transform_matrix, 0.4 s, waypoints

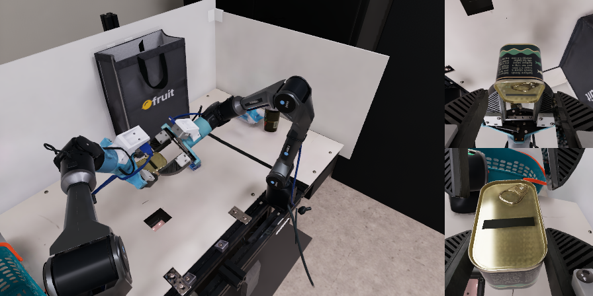R 266 -17 195, 18 93 -33, 95 -8 32, 53. L 258 30 226, 17 -66 -73, 95 -9 31, 70. Camera -284 332 804, 49 -57 -66, -76 -65 0
right matrix: -0.267 0.946 0.183 0.266 0.367 -0.076 0.927 -0.017 0.891 0.315 -0.327 0.195; gripper: 0.053
left matrix: 0.270 0.947 0.173 0.258 0.748 -0.093 -0.657 0.030 -0.606 0.306 -0.734 0.226; gripper: 0.070

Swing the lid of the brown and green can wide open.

right matrix: -0.266 0.947 0.183 0.266 0.367 -0.076 0.927 -0.017 0.892 0.313 -0.327 0.196; gripper: 0.012
left matrix: 0.255 0.954 0.157 0.260 0.757 -0.097 -0.646 0.030 -0.601 0.284 -0.747 0.222; gripper: 0.062
